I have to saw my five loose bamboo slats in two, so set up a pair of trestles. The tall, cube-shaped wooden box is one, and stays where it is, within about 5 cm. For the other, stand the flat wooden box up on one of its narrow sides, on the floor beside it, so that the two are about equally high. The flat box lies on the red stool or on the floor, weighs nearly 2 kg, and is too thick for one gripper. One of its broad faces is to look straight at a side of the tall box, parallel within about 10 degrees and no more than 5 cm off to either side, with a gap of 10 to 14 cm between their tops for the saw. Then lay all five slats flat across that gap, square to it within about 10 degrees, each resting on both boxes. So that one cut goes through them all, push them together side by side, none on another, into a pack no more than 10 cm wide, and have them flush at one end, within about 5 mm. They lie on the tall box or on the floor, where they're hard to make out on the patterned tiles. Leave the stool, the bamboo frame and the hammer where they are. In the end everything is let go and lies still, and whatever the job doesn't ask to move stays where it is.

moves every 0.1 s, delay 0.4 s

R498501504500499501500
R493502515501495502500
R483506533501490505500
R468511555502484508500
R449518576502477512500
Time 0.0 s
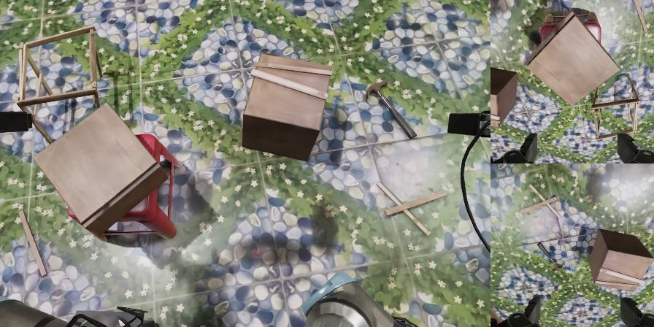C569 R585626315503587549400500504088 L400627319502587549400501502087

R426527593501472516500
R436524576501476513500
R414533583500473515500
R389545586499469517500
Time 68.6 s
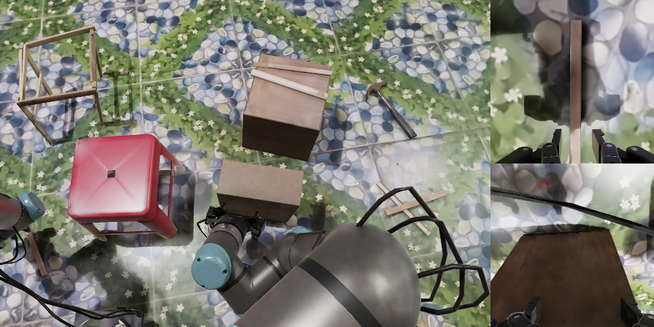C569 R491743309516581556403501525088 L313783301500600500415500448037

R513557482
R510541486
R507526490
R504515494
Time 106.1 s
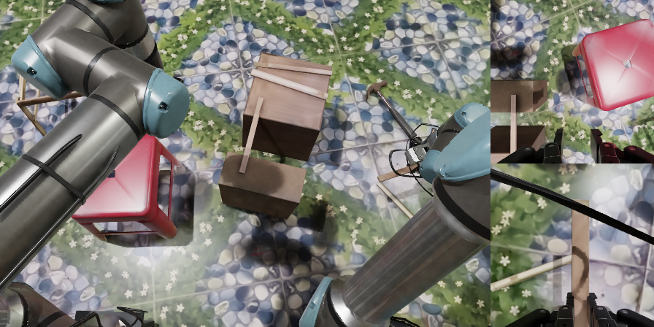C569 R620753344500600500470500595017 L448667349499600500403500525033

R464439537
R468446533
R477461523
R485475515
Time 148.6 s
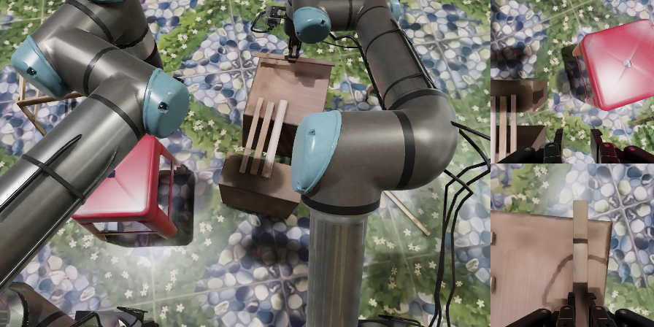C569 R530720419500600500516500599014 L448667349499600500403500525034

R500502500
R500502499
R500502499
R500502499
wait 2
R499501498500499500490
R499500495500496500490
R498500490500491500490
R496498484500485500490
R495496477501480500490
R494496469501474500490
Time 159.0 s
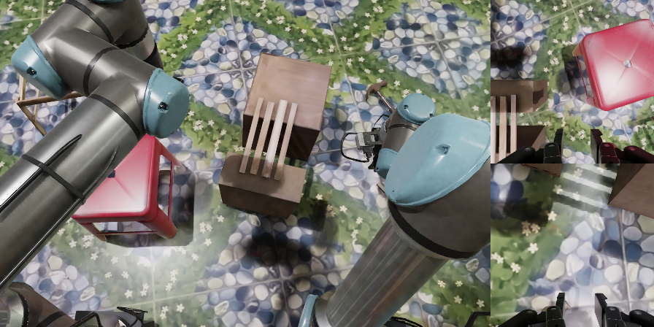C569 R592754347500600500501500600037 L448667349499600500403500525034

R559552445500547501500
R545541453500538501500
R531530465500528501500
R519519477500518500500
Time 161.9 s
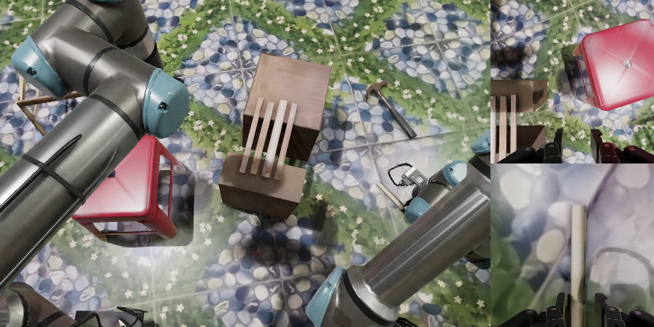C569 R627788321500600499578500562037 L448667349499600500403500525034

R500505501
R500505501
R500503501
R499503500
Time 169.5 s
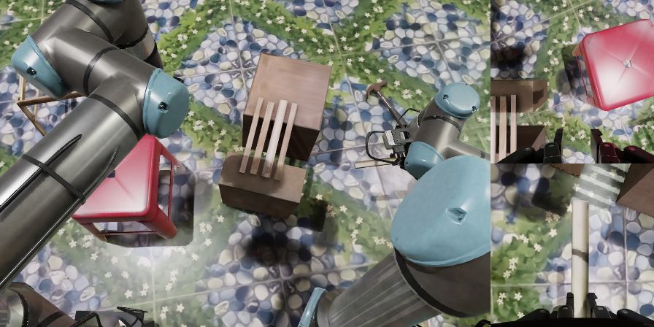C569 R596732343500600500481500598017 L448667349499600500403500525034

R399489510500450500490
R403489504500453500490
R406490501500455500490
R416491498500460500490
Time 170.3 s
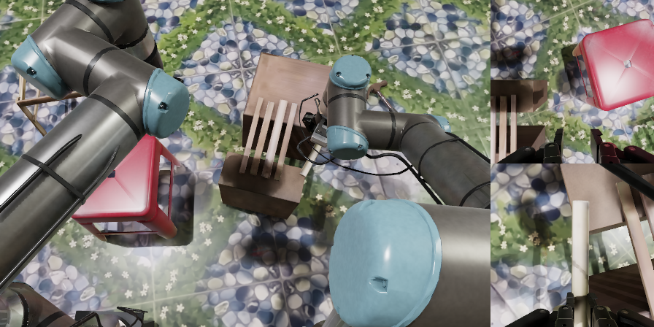C569 R544725353500600500411500546017 L448667349499600500403500525034

R494500499
R497501499
hold
hold
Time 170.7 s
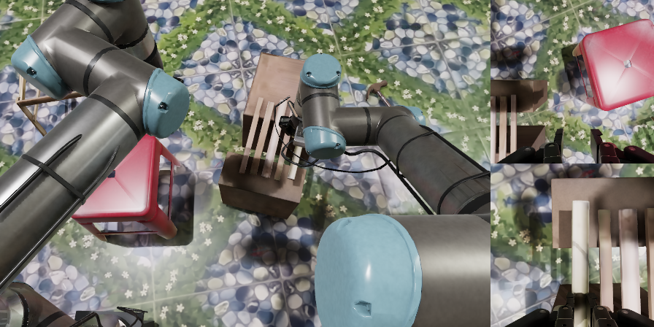C569 R532724353500600500404500527017 L448667349499600500403500525034

hold
hold
hold
hold
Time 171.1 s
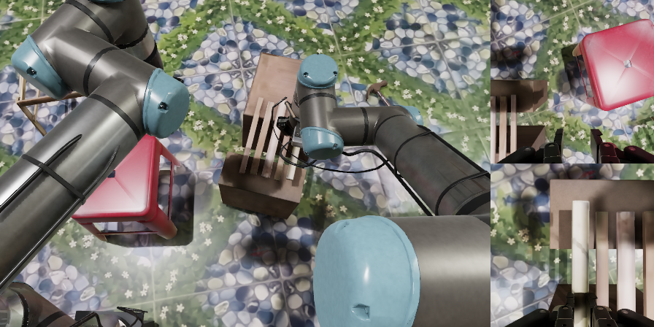C569 R531724353500600500403500525017 L448667349499600500403500525034

hold
R500505501
R499510501
R499514501
R498516501
R498515501
R498514501
R498513500
R499511500
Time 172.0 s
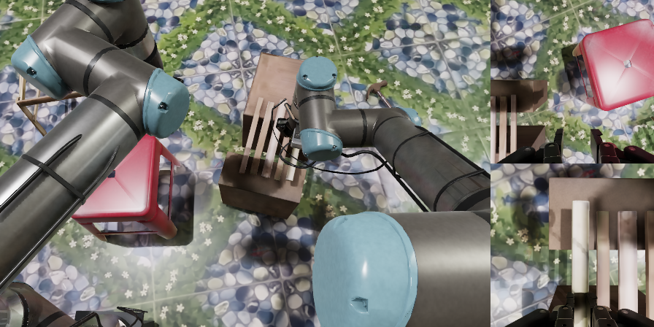C569 R531726353500600500403500525017 L448667349499600500403500525034

R499508500500500500514
R499505500500500500510
R499503500500500500510
R500502500500500500510
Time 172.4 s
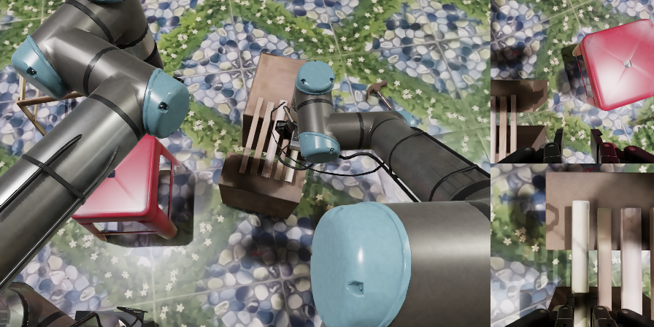C569 R531729353500600500403500525017 L448667349499600500403500525034

R500501500500500500509
hold
hold
hold
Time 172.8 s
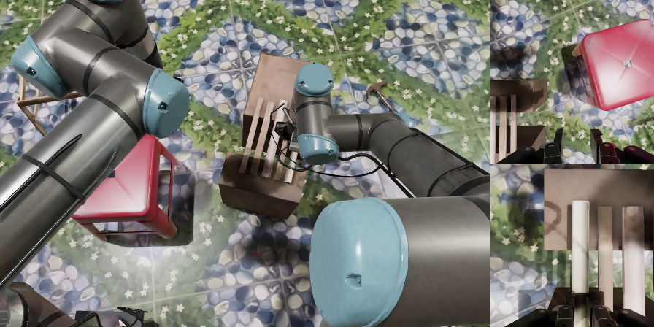C569 R530731353500600500403500525023 L448667349499600500403500525034

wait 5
R500494500
R500488500
R500481500
R500475501
R500479501
R500484501
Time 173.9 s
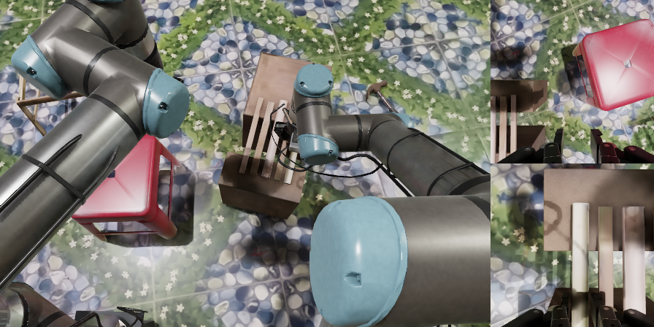C569 R530731353500600500403500525027 L448667349499600500403500525034

R500490501
R500494501
R500497501
hold
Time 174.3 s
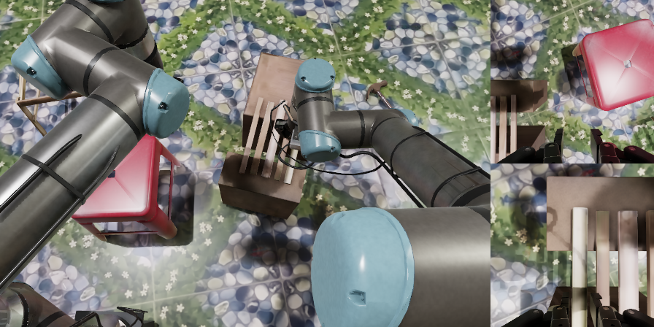C569 R530726352500600500403500525027 L448667349499600500403500525034

hold
hold
R500502500
R500502500
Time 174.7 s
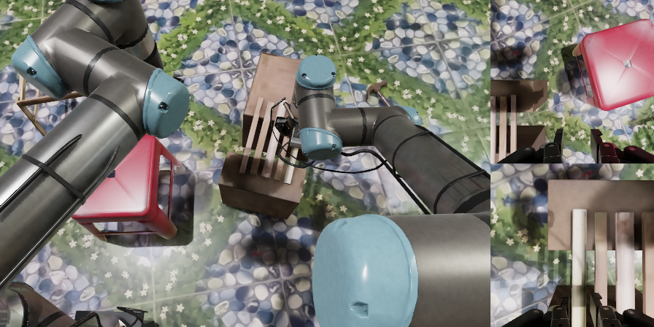C569 R530724353500600500403500525027 L448667349499600500403500525034

R500502500
R500502499
R500502499
hold
hold
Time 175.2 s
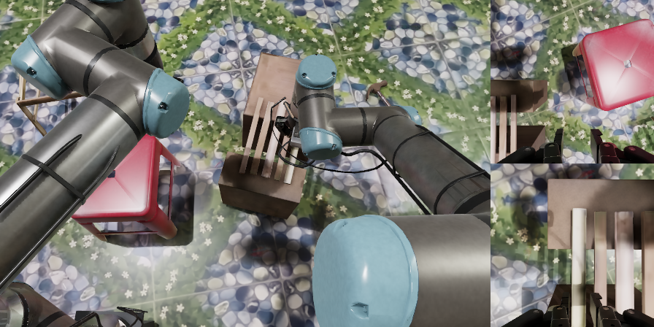C569 R530724353500600501403500525027 L448667349499600500403500525034

hold
hold
hold
R500500500500503500500
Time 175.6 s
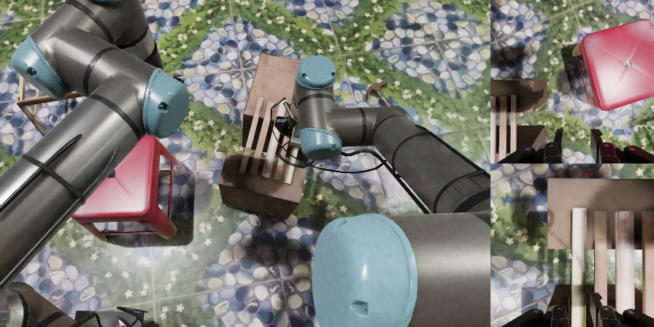C569 R530724353500600500403500525027 L448667349499600500403500525034

R501500500500506500500
R501500500500509500500
R502500500500511500500
R503500500500514500500
R503500500500516500500
R504501500500521500507
R504501500500526500507
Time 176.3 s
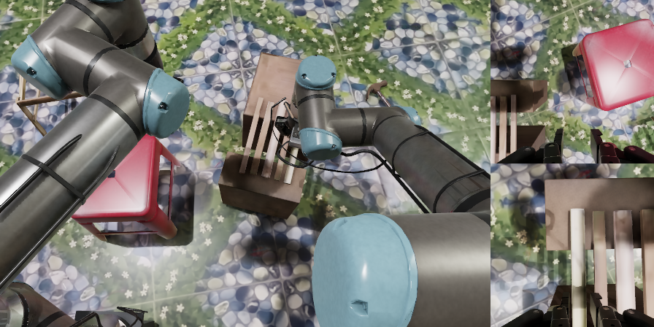C569 R530725353500600500404500529027 L448667349499600500403500525034

R505501500500530500510
R505501500500532500510
R506501500500534500510
R506501500500534500506
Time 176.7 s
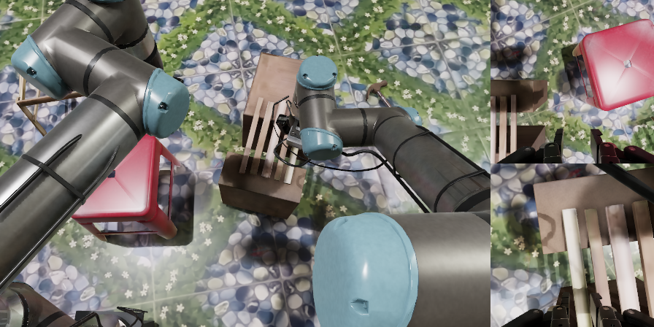C569 R531725352500600500409500542027 L448667349499600500403500525034

R506501500500534500508
R506501500500534500506
R506501501500535500508
R506500501501535500506
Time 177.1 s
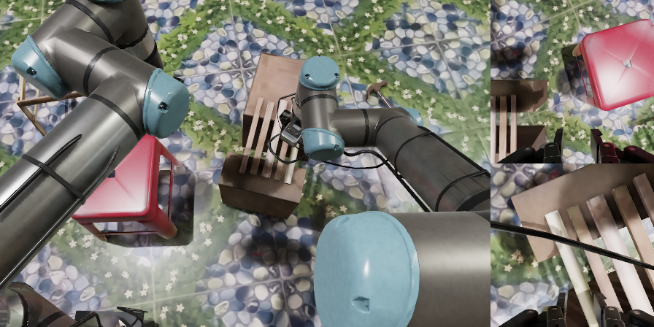C569 R532725352500600500423500564036 L448667349499600500403500525034

R506500501501535500508
R505501500501535500506
R505501500501534500508
R505500500500534500506
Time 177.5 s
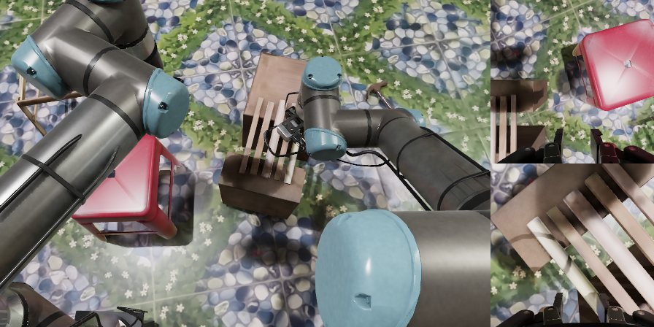C569 R534726352500600499444501583042 L448667349499600500403500525034

R505500501500534500508
R505500501500535500506
R504501501500535500507
R504501501501535500506
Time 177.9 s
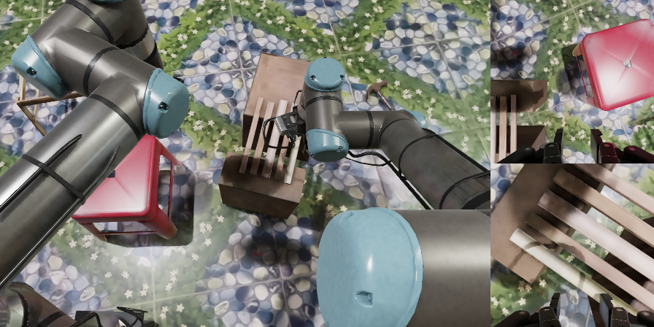C569 R535726352500600500470501596049 L448667349499600500403500525034

R504507500501529500506
R504513500501523500500
R505518500500517500500
R504518500500512500500
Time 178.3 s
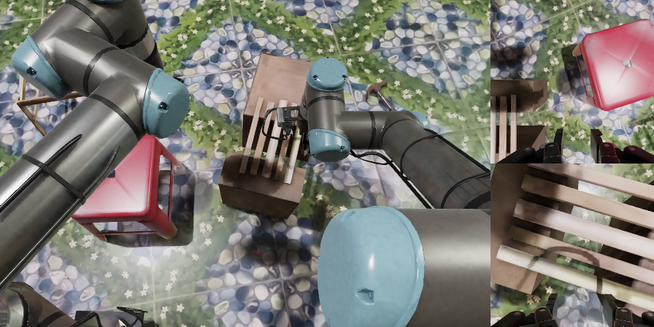C569 R536726352500600499499501600055 L448667349499600500403500525034

R501519501500508500500
R498519502500505500500
R495521502
R489516503
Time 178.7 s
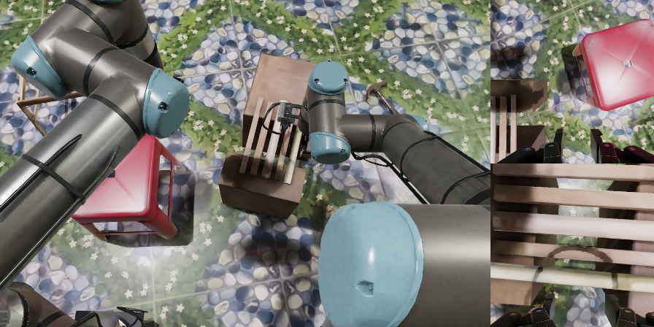C569 R537729352500600500520500598060 L448667349499600500403500525034

R484511504
R484506504
R482502506
R480501507
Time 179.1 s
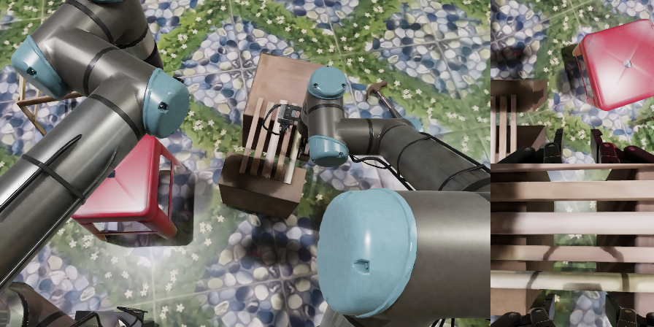C569 R537734352500600500525500597060 L448667349499600500403500525034

R482500507
R480500507
R479499507
R482499506
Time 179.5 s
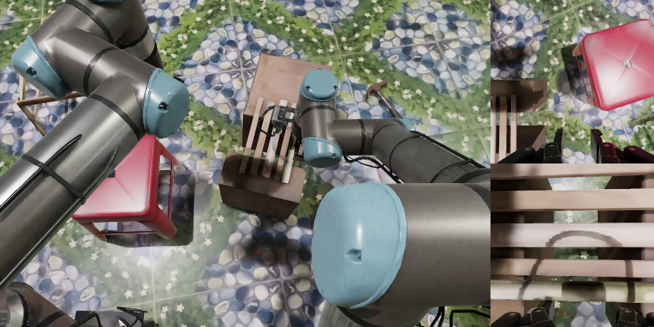C569 R533736353500600499526501597060 L448667349499600500403500525034

R481499506
R480499506
R482499506
R480499506
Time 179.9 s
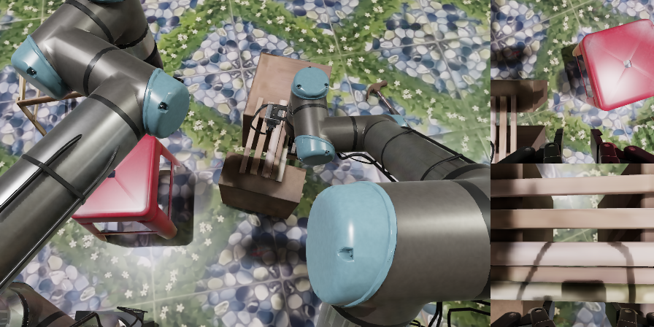C569 R529736354500600499526501597060 L448667349499600500403500525034

R479499506
R482499505
R488497504
R494495503
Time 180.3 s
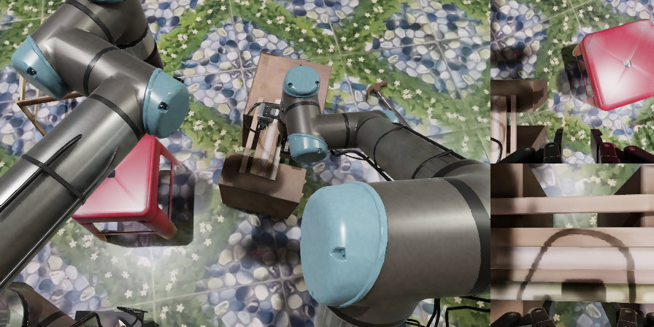C569 R524736355500600499526501597060 L448667349499600500403500525034

R499478502
R501463501
R501439501501500500517
R501422501501500500517
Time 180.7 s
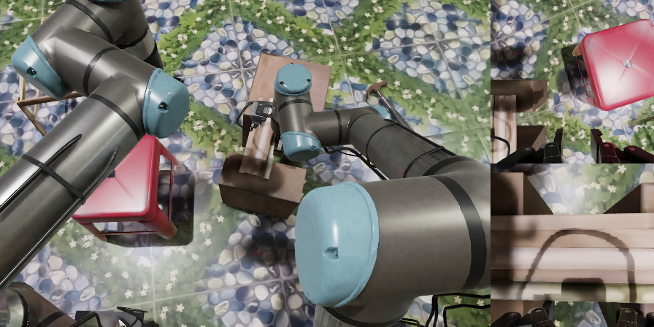C569 R520736356500600499526501597060 L448667349499600500403500525034

R501419501501500500528
R501422501501500500528
R501442501501500500519
R501461501501500500511
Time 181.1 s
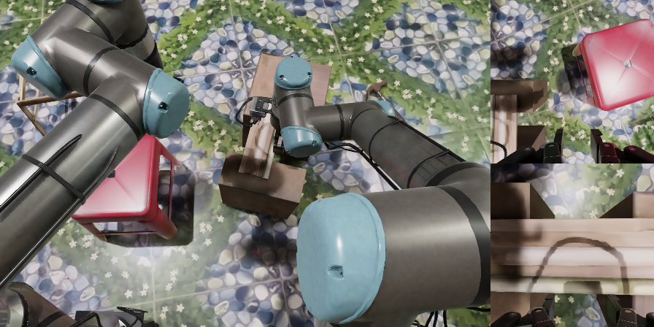C569 R520729356500600499525501597060 L448667349499600500403500525034

R501477501501500500505
R500487502
R500493502
R500498502
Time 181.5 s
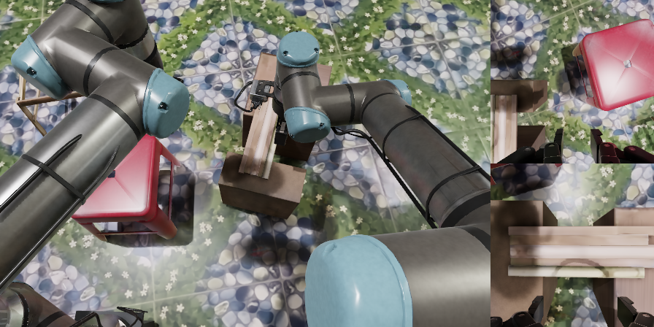C569 R520712356500600499526501597085 L448667349499600500403500525034

hold
R500503500
R500504500
R500504500
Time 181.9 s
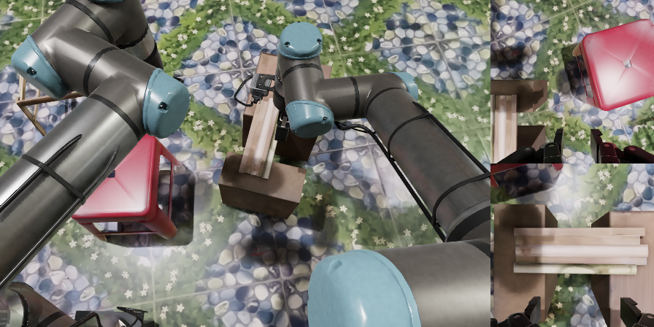C569 R520706356500600500526500597087 L448667349499600500403500525034

R500504499
R500504499
R500503499
hold
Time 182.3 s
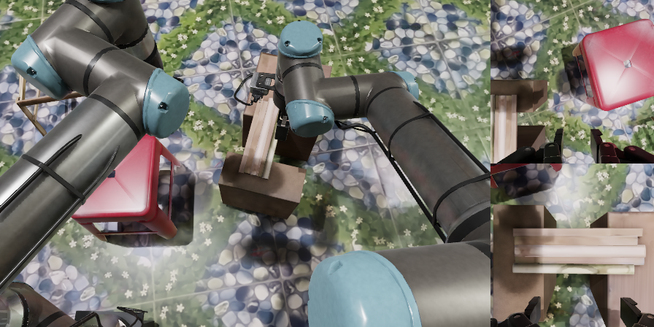C569 R520706357500600501526499597087 L448667349499600500403500525034

hold
hold
hold
hold
